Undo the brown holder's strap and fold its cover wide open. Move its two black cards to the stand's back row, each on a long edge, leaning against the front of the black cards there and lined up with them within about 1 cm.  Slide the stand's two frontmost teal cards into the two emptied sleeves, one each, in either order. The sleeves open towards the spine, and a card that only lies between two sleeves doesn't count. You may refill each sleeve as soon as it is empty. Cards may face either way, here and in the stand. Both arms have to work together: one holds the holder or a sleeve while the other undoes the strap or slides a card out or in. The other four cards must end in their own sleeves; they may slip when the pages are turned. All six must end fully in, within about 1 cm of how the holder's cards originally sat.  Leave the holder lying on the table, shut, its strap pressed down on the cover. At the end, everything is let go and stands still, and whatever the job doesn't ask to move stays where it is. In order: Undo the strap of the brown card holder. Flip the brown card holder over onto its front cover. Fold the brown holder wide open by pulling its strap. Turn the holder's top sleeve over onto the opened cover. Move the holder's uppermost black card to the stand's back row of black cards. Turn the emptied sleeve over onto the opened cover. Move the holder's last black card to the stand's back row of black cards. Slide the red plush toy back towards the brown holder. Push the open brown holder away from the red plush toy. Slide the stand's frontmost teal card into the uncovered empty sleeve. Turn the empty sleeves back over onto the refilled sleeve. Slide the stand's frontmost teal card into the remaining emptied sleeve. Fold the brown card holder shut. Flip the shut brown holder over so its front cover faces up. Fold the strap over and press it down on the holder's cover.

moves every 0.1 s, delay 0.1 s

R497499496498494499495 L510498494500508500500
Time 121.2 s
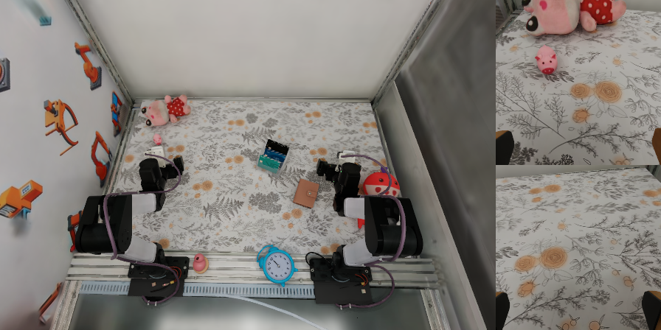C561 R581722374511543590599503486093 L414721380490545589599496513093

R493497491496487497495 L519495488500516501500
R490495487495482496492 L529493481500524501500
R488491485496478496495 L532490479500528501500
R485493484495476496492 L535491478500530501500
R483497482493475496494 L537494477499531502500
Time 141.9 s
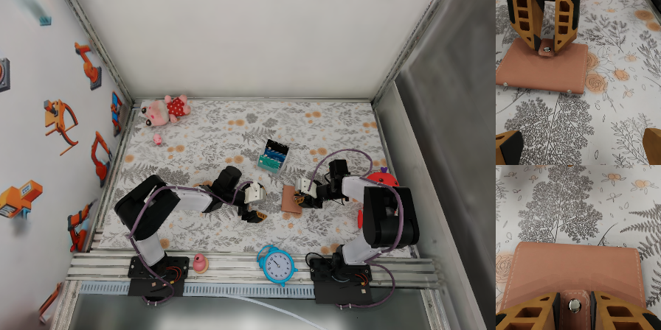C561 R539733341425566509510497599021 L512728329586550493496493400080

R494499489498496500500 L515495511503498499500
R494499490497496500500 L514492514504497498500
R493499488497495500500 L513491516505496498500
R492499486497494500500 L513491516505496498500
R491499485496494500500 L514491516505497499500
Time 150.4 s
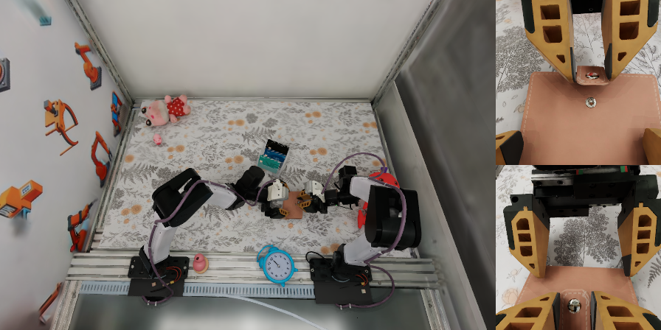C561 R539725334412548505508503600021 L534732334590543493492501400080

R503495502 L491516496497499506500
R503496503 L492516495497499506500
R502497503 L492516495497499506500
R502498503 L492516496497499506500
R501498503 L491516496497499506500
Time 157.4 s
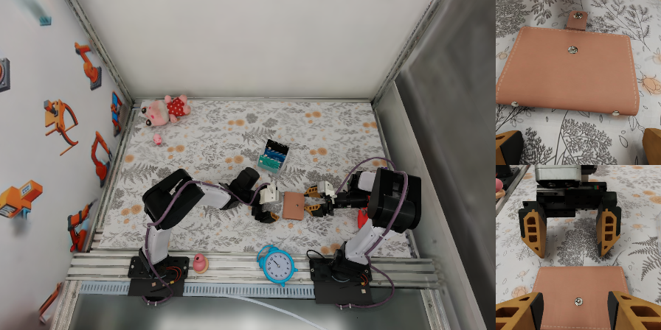C561 R545723333406532508510506599045 L524737331583556491494493400080

R503496505504498496500 L510463508505501490500
R503497505505498496500 L510463508505501490500
R503497505505498496500 L510463508505501490500
R503497505505498496500 L510463508504500490500
R503497505505498496500 L510463508504500490500
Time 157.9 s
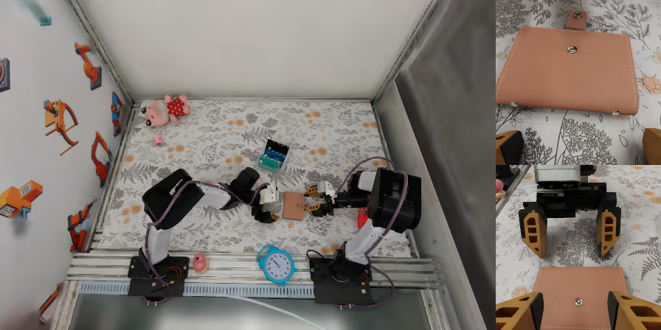C561 R545723333406532508510506599045 L524737331583556491493494400080

R503497505505498496500 L510463508504500490500
R503497505504498496500 L510463508504500490500
R502497504504498496500 L510463508504500490500
R502498502503499497500 L510463508504500490500
R501500500502499498500 L510464508505501490500
L510468507505501490500
L509477505503501492500
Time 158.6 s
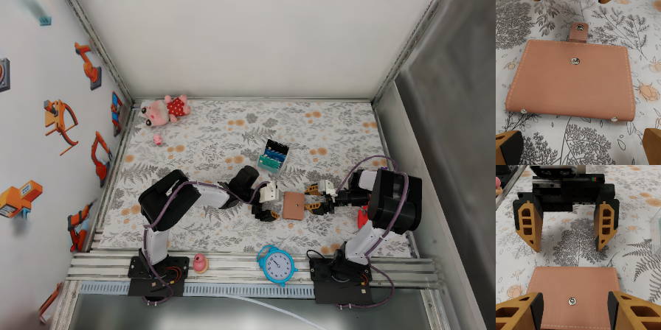C561 R545722335406533508510503599045 L524732332584553493494496400080

L509483504502501493500
L509484504502501493500
L509484504503502493500
L509484504503502494500
L509484503503502493500
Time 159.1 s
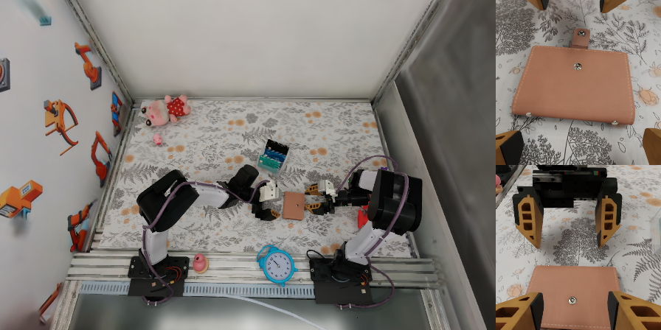C561 R545722334406535508509502600045 L524732332584553493494495400080

L509484503503502493500
L509484503503502493500
L509484504503502493500
L509484504503502493500
L508485504503502494500
L508485504503501494500
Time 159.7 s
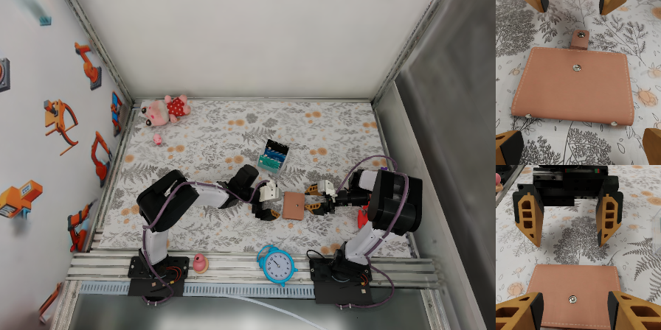C561 R545722334407535508509502600045 L525732332585553492494495400080

L508485504503501494500
L508485504503501494500
L508485504503501494500
L508485504503501494500
L507487504503501495500
L507488503503501495500
L506488503502502496500
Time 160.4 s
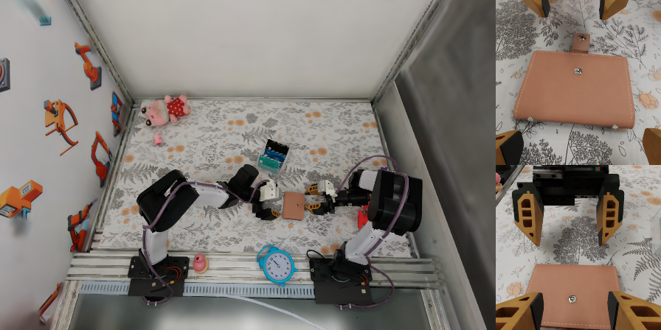C561 R545722334407535508509502600045 L525731332585552493494496400080

L506488503502502496500
L506488503502501496500
L506489503502501496500
L506489503502501496500
L504492502502501497500
L502497501501500499500
L500500500500500500500
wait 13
R499501502495506496540 L494495500493498498513
